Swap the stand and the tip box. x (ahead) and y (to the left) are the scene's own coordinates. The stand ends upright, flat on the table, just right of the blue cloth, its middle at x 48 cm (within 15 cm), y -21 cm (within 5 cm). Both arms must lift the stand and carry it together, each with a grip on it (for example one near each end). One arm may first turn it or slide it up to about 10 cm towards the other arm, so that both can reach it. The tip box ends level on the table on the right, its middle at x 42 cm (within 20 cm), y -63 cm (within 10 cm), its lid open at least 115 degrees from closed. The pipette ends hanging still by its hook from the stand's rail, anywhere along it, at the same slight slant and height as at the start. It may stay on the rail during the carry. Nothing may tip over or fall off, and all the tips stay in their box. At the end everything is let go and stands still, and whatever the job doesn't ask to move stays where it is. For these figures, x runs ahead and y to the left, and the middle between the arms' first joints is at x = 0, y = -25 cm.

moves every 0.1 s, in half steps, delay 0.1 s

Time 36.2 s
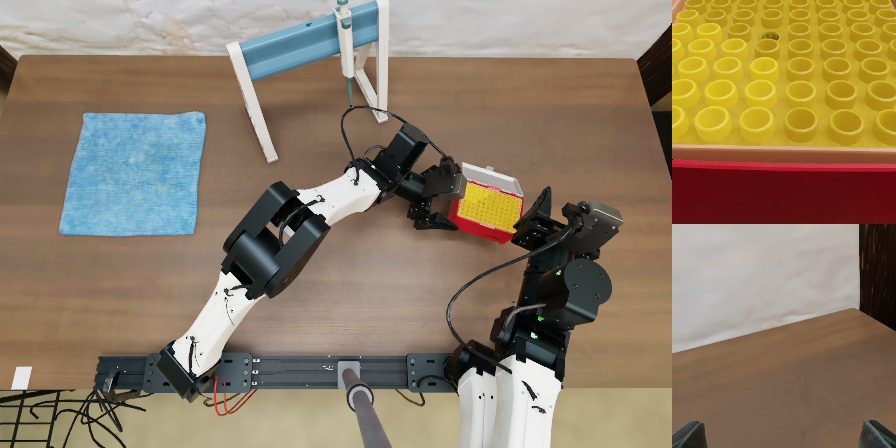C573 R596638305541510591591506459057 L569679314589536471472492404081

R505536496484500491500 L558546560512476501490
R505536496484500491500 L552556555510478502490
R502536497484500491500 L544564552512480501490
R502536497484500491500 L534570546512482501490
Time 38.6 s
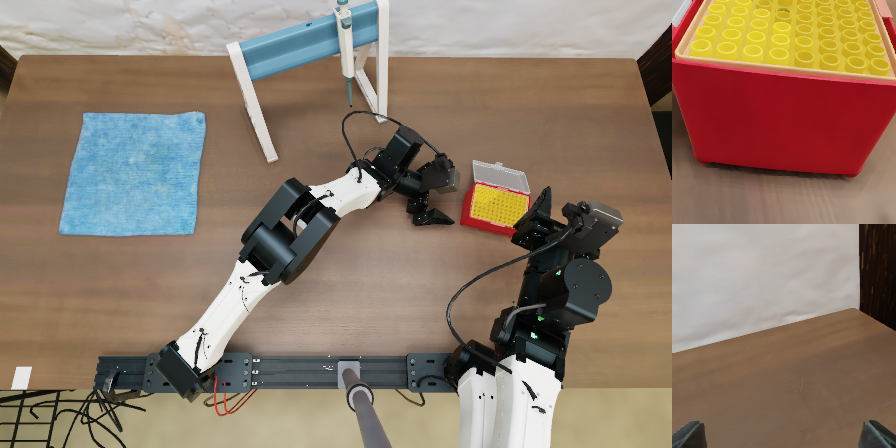C573 R596638305541510591591506459057 L568690323590537477479491403095

R502536497484500491500 L465470526514490500500
R502536497484500491500 L471488521512490504500
R505536496484500491500 L482502519511490505500
R505536496484500491500 L486512520508490506500
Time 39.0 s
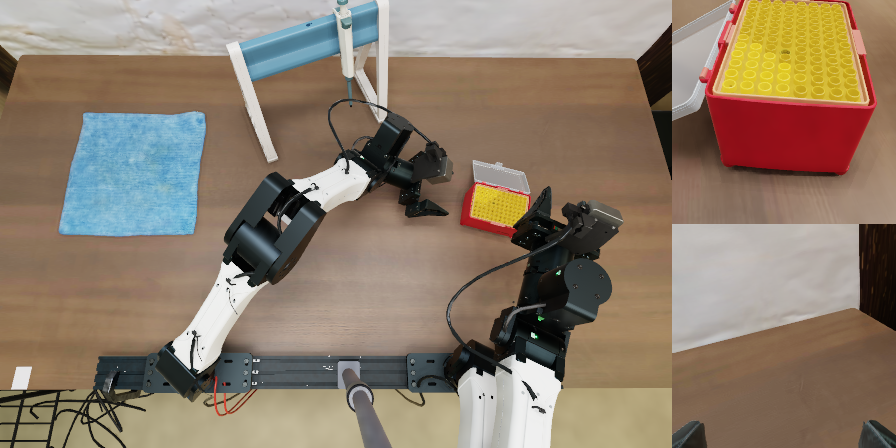C573 R596638305541510591591506459057 L564683324591535477478494403095

R502536497484500491500 L490512522509488504500
R502536497484500491500 L491510523509488504500
R502536497484500491500 L491510523511488505500
R505536496484500491500 L491510523511488505500
R505536496484500491500 L490510525511488505500
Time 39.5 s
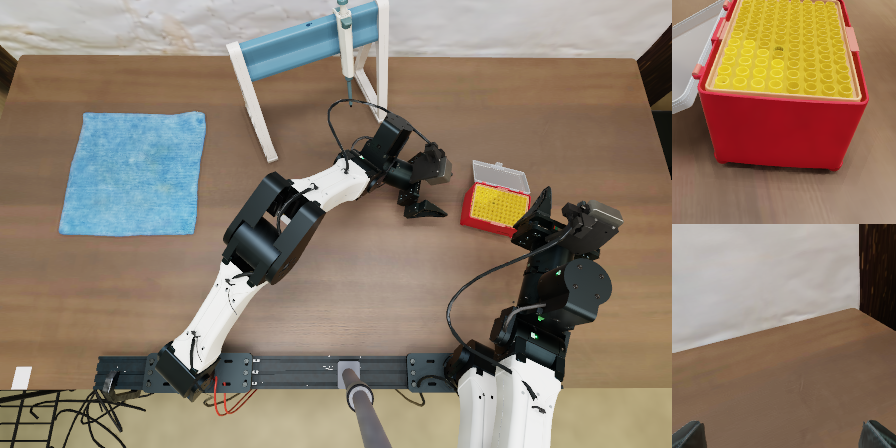C573 R596638305541510591591506459057 L564683324591535476477493403095

R502534497484500491500 L492508526512486504500
R502536497484500491500 L492508526512486504500
R502536497484500491500 L492508526512486504500
R505536496484500491500 L493504527512486504500
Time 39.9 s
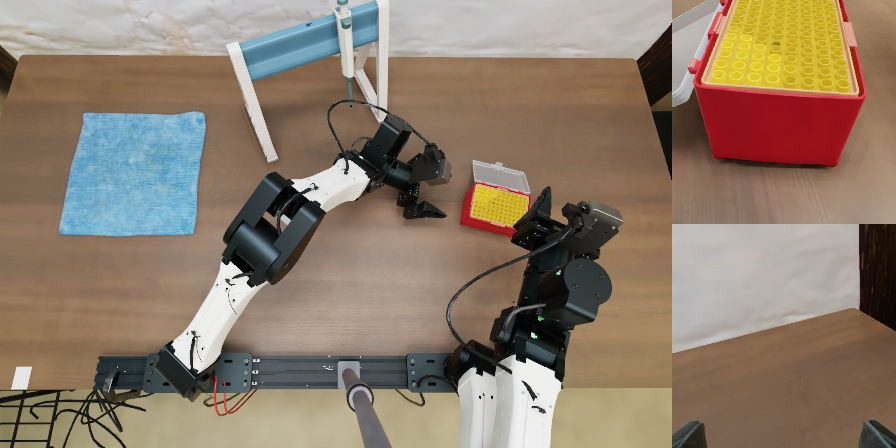C573 R596638305541510591591506459057 L563684323590535476477493403095

R505536496484500491500 L495504528512486504500
R502536497484500491500 L495504528512486504500
R502534497484500491500 L495504528512486504500
R502536497484500491500 L495504528512486504500
R505534496484500491500 L495504528512486504500
R505536496484500491500 L493504527512488504500
R502534497484500491500 L494502525510488502500
R502536497484500491500 L498502520509490501500
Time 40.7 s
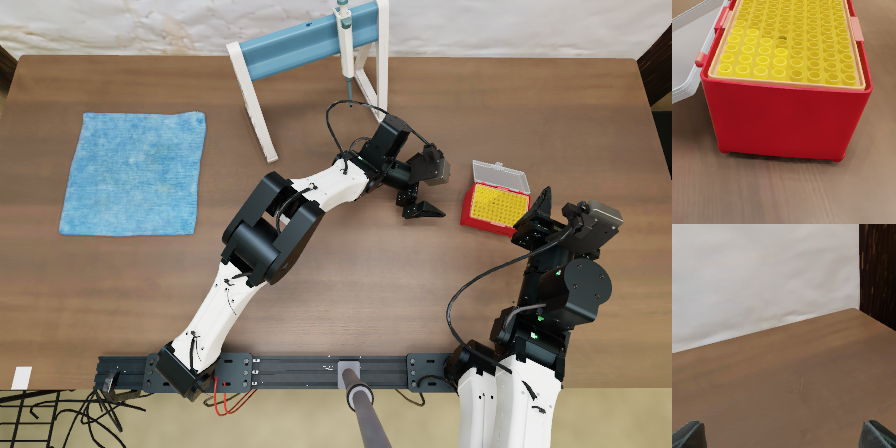C573 R596638305541510591591506459057 L563684324591536478479494402095

R502536497484500491500 L499504516509492501500
R505536496484500491500 L501504513506494502500
R505536496484500491500 L501504513506494502500
R502536497484500491500 L501504513506494502500
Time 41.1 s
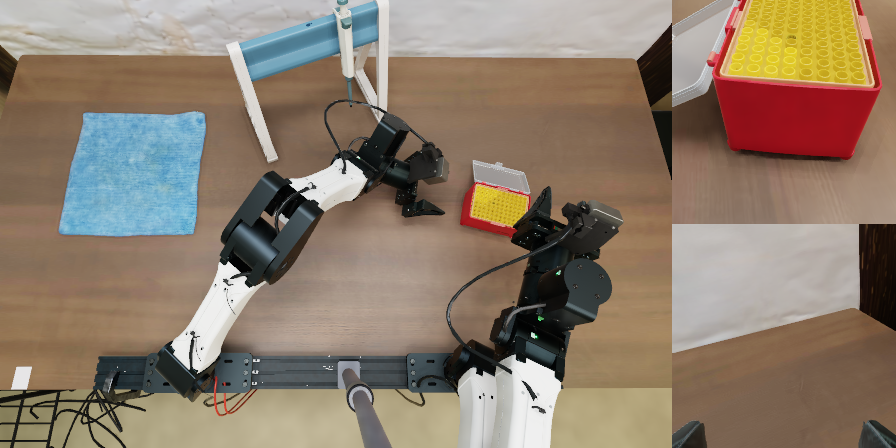C573 R596638305541510591591506459057 L562684325591536480480495402095

R502536497484500491500 L501504513506494502500
R502536497484500491500 L501504513506494502500
R505534496484500491500 L501504513505494503500
R505536496484500491500 L500504510503496502500
R502536497484500491500 L500502507
R502536497484500491500 L501500506
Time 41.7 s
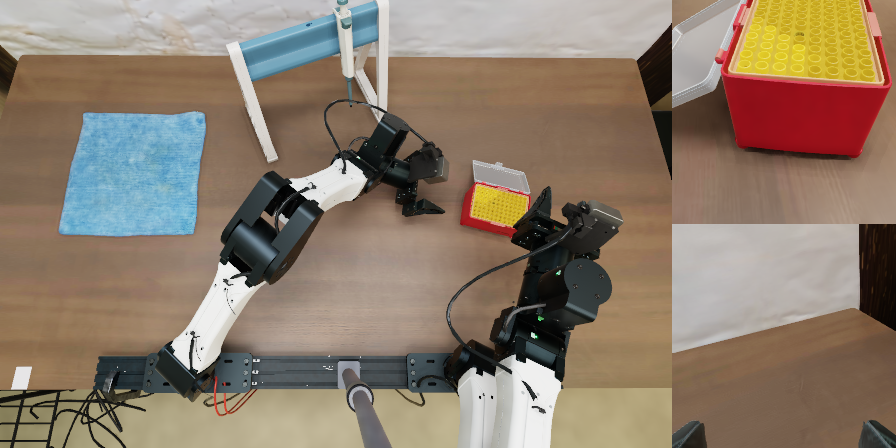C573 R596638305541510591591506459057 L562684326591537482482496402095

R502536497484500491500 L499502504
R505536496484500491500 L499502504
R505536496484500491500 L501500506
R502536497484500491500 L501502506
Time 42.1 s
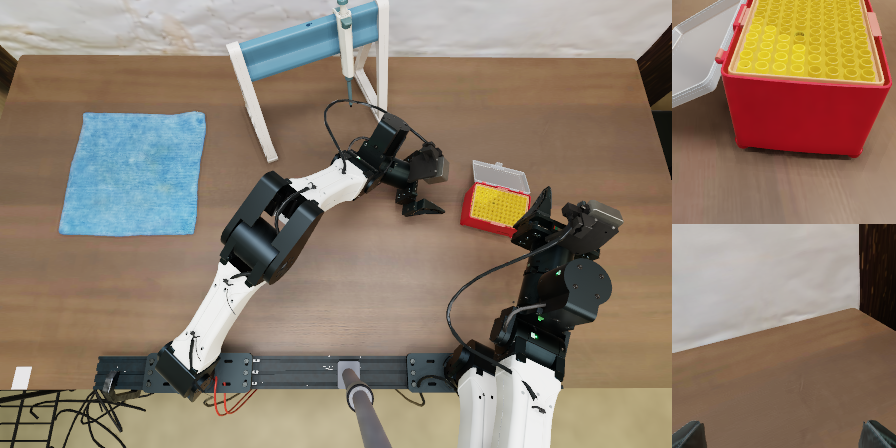C573 R596638305541510591591506459057 L562684326591537482482496402095

R502536497484500491500 L499502504
R502536497484500491500 L501500506
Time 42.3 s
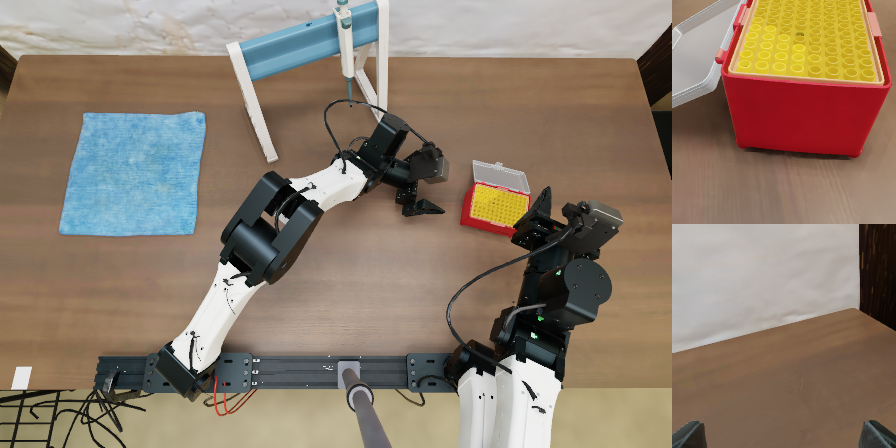C573 R596638305541510591591506459057 L562684326591537482482496402095

done
